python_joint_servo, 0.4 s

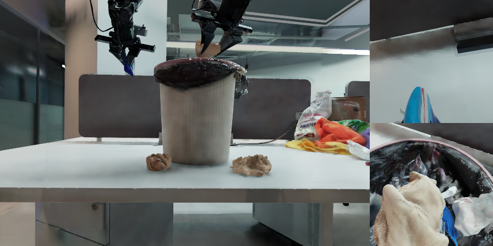R joints 25 105 110 -37 0 -1, 491 -66 303, 74 36 -57, 44 -90 0, 42. L joints -19 128 143 -52 -22 -3, 585 186 290, 80 13 -59, 3 -98 -18, 11. Camera -47 -18 112, 100 3 -1, 3 -100 2
right.servo_j([0.441, 1.828, 1.912, -0.645, 0.007, -0.009])
right.gripper.move(0.042)
left.servo_j([-0.336, 2.239, 2.492, -0.900, -0.390, -0.050])
left.gripper.move(0.011)

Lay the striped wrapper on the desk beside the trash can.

right.servo_j([0.474, 1.961, 2.091, -0.723, 0.032, 0.012])
right.gripper.move(0.000)
left.servo_j([-0.284, 2.261, 2.425, -0.957, -0.406, 0.113])
left.gripper.move(0.000)
